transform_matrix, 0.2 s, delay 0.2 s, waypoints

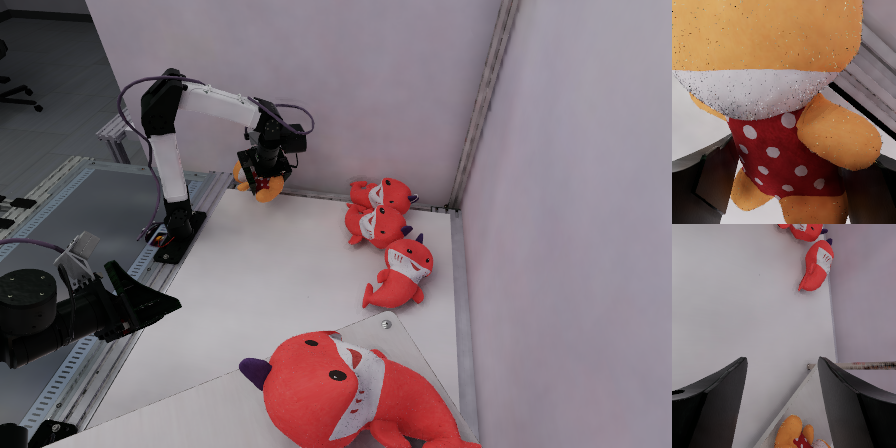R 227 -84 272, 41 84 -36, 73 -7 67, 63. L 205 481 74, -33 37 -87, 79 61 -4, 79. Camera 561 -398 807, -12 71 -69, 99 17 0
right matrix: -0.539 0.735 0.411 0.227 0.545 -0.067 0.835 -0.084 0.642 0.675 -0.365 0.272; gripper: 0.063
left matrix: -0.514 0.794 -0.325 0.205 0.705 0.607 0.367 0.481 0.489 -0.041 -0.872 0.074; gripper: 0.079

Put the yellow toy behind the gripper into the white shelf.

right matrix: -0.949 0.258 0.178 0.247 0.233 0.199 0.952 -0.057 0.211 0.945 -0.249 0.302; gripper: 0.064
left matrix: -0.098 0.985 -0.140 0.219 0.947 0.136 0.291 0.402 0.305 -0.104 -0.947 0.174; gripper: 0.039
